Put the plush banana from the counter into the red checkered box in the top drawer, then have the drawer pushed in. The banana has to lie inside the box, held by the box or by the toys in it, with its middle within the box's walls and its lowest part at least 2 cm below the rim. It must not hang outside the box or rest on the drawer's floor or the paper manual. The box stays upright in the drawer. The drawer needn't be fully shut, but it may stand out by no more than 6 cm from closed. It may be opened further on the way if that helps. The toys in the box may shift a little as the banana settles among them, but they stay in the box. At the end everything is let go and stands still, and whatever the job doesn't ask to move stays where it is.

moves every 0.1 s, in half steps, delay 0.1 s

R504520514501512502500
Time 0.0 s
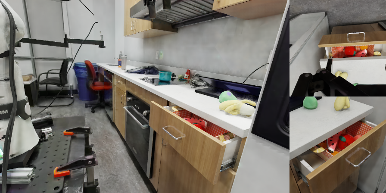C516 R509472368519598501464506593088e382405330

R508540528502522503500
R511562545502534503500
R516576558504540502500
R516570553504536502500
R518572550505538504500
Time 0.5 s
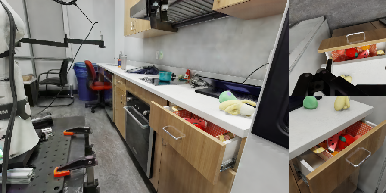C516 R509480374517599499478505597088e386404333

R519572547507542503500
R520562541505540501500
R520566544504540502500
R518570550505542504500
R518562545507538503500
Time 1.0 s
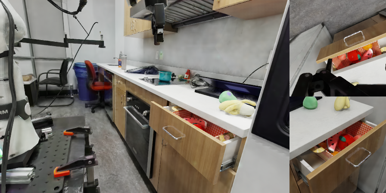C516 R511493383514599497501503600088e394402338

R519566547507540503500
R520570549507542503500
R520562544504540502500
R520566549505540504500
R523568554505542504500
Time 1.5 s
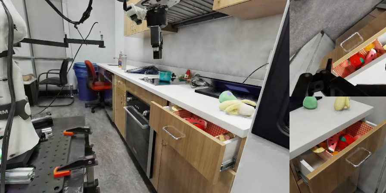C516 R513506391511599496525501597088e404401343

R524558548504538502500
R527562552504540502500
R529566552504542502500
R530560545504538502500
R531564547502538503500
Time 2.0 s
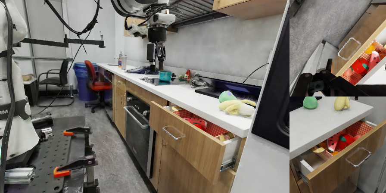C516 R514518400507600497547499588088e415402347

R531568551502540503500
R531560547502536503500
R529566552504538502500
R529570555504542502500
R527562552504538502500
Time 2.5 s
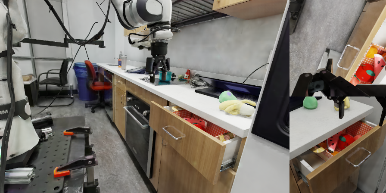C516 R516530408503600498567499575088e427405352

R525568557502538503500
R524572560502540503500
R524564556501536502500
R524572551503534501500
R525580546503534501500
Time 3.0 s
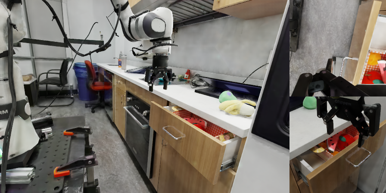C516 R518543417500600499582500557088e439411357

R525572534501530502500
R524580528501520502500
R523584523500512500500
R520574518499506498500
R517580513
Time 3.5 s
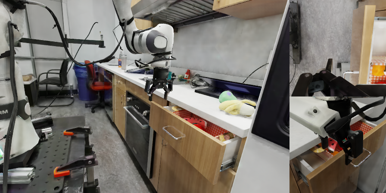C516 R519557422498600501589502545088e449418362

R516584511
R515562510
R505544501
R495526496
R485510490
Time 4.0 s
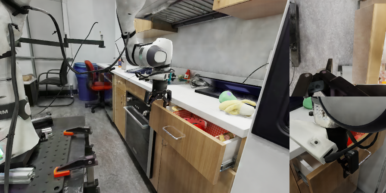C516 R519569423497600500590502545088e455424365

R475502485
R463498478
R457492472
R439488460
R420488453
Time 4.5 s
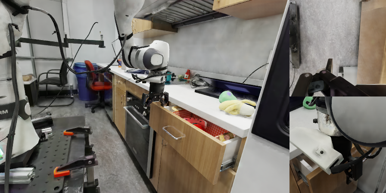C516 R515572422498600501590501544089e455423365

R419488451
R405486443
R396486439
R399486442
R396486439
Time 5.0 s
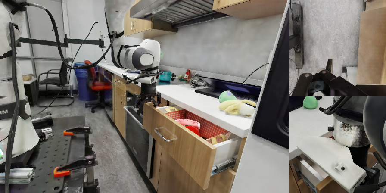C516 R504572416499600502590500544089e450419364

R393486439
R400486443
R407486446
R416486450
R442466462
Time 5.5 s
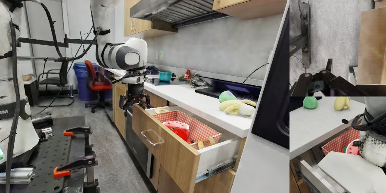C516 R489572409498600501590501544089e442414361

R467444476
R497408488
R516378495
R535358493
R550350491
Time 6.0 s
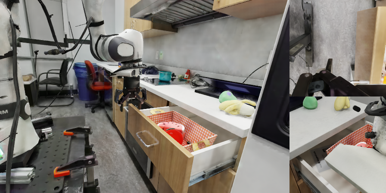C516 R487562407499600501590501543088e433408357

R556360488
R553374487
R533416489
R515450491
R502478492
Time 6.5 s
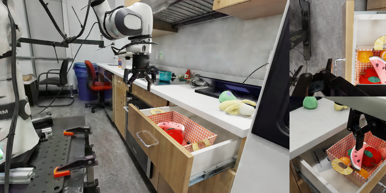C516 R496541407501600500590499544088e420403351

R498490492
R498492492
R499492494
R501492495
R501492497
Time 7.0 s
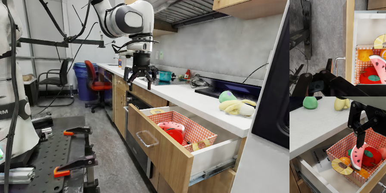C516 R496540406500600500590500544088e419403350

R501494497
R500496500
hold
hold
hold
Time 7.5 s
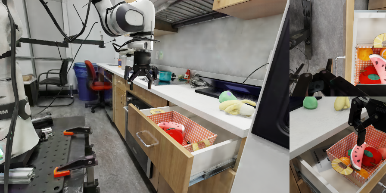C516 R497539406499600500590501544088e419403350

hold
R520498498502498499500
R541494491502496499500
R569488486501494497500
R590488483502492499500
R597492483502492499500
R602498483500492500500
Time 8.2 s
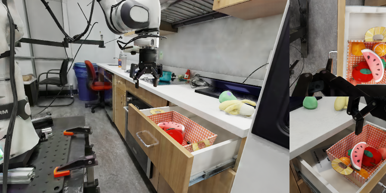C516 R505535404501600502588498547088e421403350

R605502484500490500500
R605502484499490498500
R609502483499490498500
R610502481497488499500
R610500481497488499500
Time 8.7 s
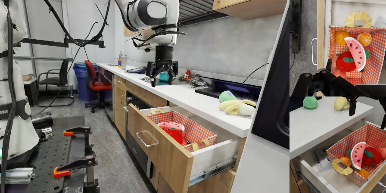C516 R522532400502600504586496551088e429406350

R611502479496488498500
R614504480496490498500
R613506478496490498500
R614510480497490499500
R614512480497488499500
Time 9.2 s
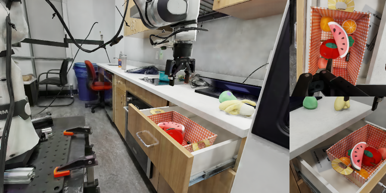C516 R539529397503600505583494556088e439409351

R616514479496488498500
R616516479496488498500
R616518479496490498500
R616520479497490499500
R617524481497490499500
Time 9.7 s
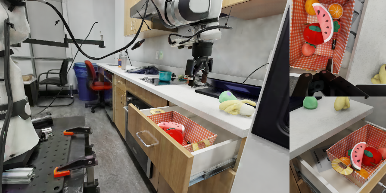C516 R557527393505600507579492561088e450415352

R619526480496490498500
R618530483496490498500
R618532483496490498500
R615534482496490498500
R609534483496490498500
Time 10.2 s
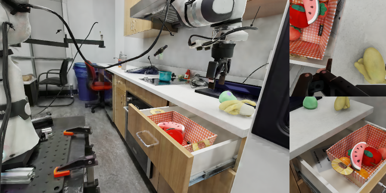C516 R575528389505600508575491565088e461425352

R592534486496492498500
R580532489496494498500
R568530492496494498500
R560528494495494499500
R552526494496496500500
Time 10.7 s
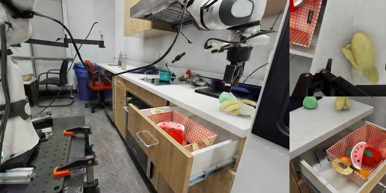C516 R588530387506599509572489569088e470435352

R545526494
R541526494495498499500
R539526495
R536526494496496498500
R535526495495496499500
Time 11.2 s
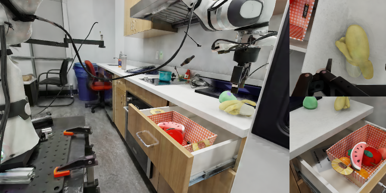C516 R593530386506599510571489570088e474441352

R529526494495498499500
R521526497
R517526497
R513524499
R511522498
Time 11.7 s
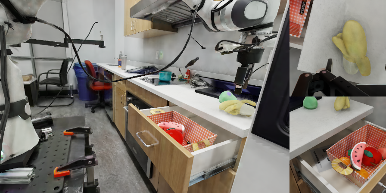C516 R596530386506599510570489570088e476444352

R511522498
R508522498495498499500
R506516499
R504508500
R504500502
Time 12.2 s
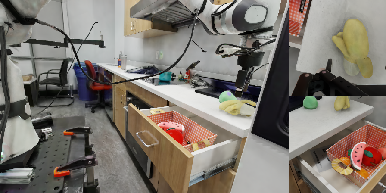C516 R597533385506599508570490571088e477446352

R503496501
R502496499
hold
hold
hold
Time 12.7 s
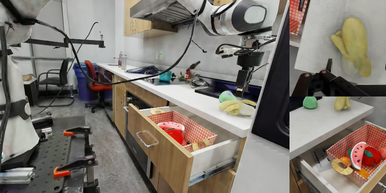C516 R598533386507600507570490571088e477447353

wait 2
R499520503500498500500
R501542506500494500500
R501564506500494500500
R504580507502494499500
R506576506
R505566504
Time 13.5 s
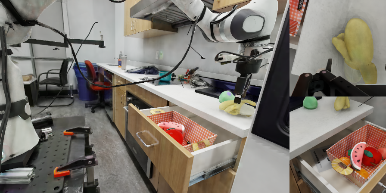C516 R598541386505600507569491572088e479450353

R502542503501498497460
R502522503501498497460
R502508503501498497460
R502502503501498497460
R501502502501498497460
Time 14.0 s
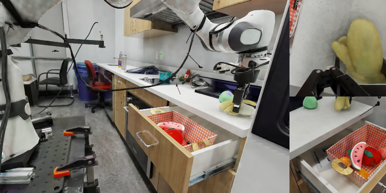C516 R598548386505600507568491572062e480453354

R501502502501498497460
R499504503501498497460
R498504501500498500460
R496488500500498500460
R496472500500498500460
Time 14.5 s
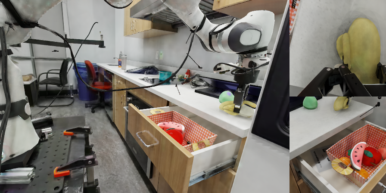C516 R598548386506599508568490573043e480453354

R490452499
R485436498
R473418493
R462408490
R461428489499500505490
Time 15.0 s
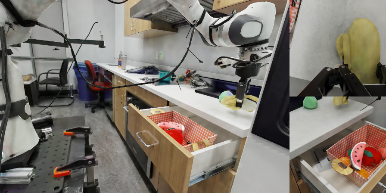C516 R599541386509599508567488573043e478450353

R463452489500500507490
R469478491500502507490
R476494491500502507490
R480498491500502507490
R483496491501502506490
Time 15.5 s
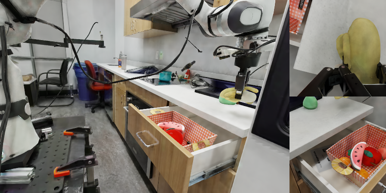C516 R596534386509599507567489574043e476444353

R487492494
R491490496
R494492501
R496494505
R499500505
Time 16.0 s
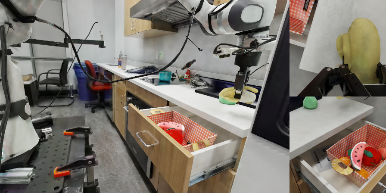C516 R595533384506600507567490573043e475443352

R500502504
R502504503
R502502503
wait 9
R483504491499488498490
R463506485497474499490
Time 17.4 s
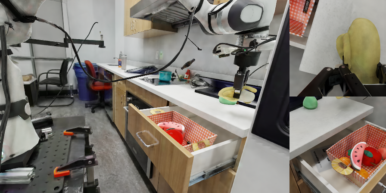C516 R594533385506600508567490573043e475442352

R439510476496460500490
R421506470495452499490
R409502466493448497490
R400500462492446498490
R395500461491446496490
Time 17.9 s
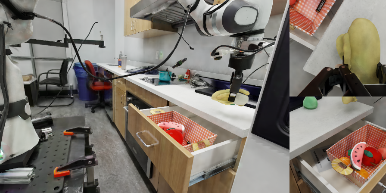C516 R585536382503600509548491587043e471436349

R394502459491444496490
R395504458491444496490
R394504456491444496490
R397504457492444495490
R399504456491444494490
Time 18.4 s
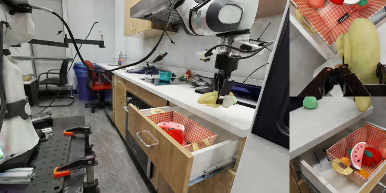C516 R569538378499600507516494599043e462425346

R402510458491444494490
R405518459491444494490
R419540462491446494490
R431558467492448495490
R453550472492462495490
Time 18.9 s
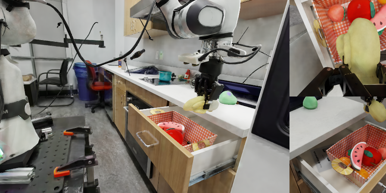C516 R553543373498600504482496598043e455418344

R474560481494462494490
R491570485494460494490
R501566490494464494490
R505580492497476495490
R509588495498486497490
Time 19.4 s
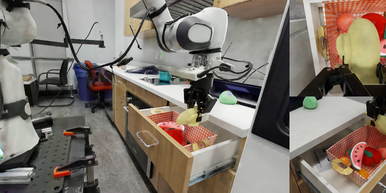C516 R547554370498600500461499592042e456419343

R510580494500492496490
R512578493498494497490
R515574491497496495490
R519564489497496495490
R520558490496498493490
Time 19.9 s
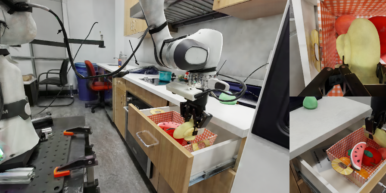C516 R546568371497600501458498591042e463425343

R521542492496498493490
R520528495496498493490
R520516495496498493522
R520508495494498494522
R520506495494498494522
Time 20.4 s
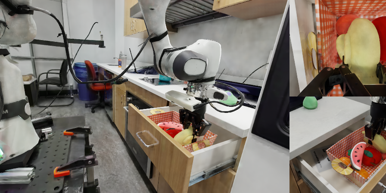C516 R546574370497600502457497590046e466429343

R517506494495498496515
R516506495495500496506
R515506493495500496500
R513492494
R510480497
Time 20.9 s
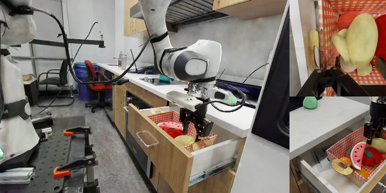C516 R548575370498600500457499590064e467429343

R504460500
R501444497
R487416494
R472392489
R457382486
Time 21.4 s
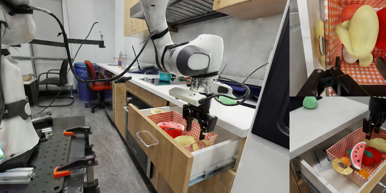C516 R551569370501600499456501590064e464427344

R441384484
R442416486
R449448489503498505500
R457474491503498505500
R464490494504498507500
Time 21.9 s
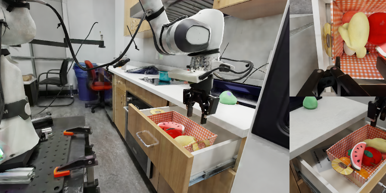C516 R548554368502600498457503590064e455418344

R468492498504498507500
R473492498504498507500
R477488497
R485488498
R490490499
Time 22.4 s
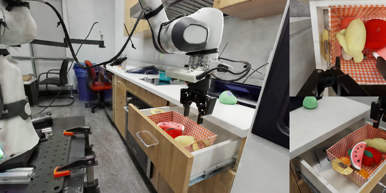C516 R545554367500600499457500590064e454417343

R496496500
hold
hold
R503504501
R504504500
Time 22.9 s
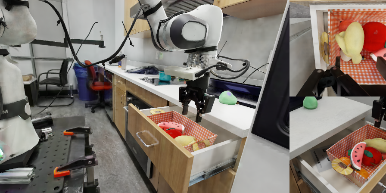C516 R544552367499600500456500590064e452416342

R504504500
R504504500
R504504500
R504504500
R504504500
R481504492501500497500
R458504485
R432504476503500493511
R413500468504500491511
R401492464503500489508
R422486472501498490500
R421484473501498490507
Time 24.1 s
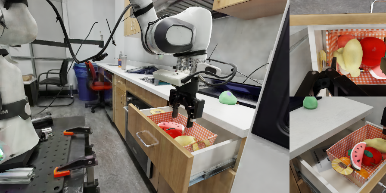C516 R533556363499600501457499590075e447413342

R416484473503498489507
R407488470503498489507
R423488474501498490500
R420492471500500488507
R420498471502500487507
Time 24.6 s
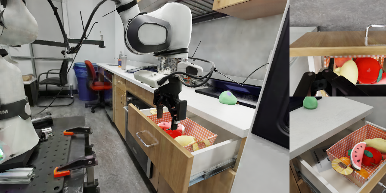C516 R519556358502600502457499590083e437408342

R417504471502498487505
R431530474501498490500
R447550478499498491500
R469542488500500493500
R492556495499498494500
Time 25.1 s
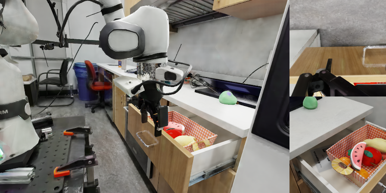C516 R506561354505600504457499590089e433406342

R512566500
R533558508
R547548520
R565530531
R576514536
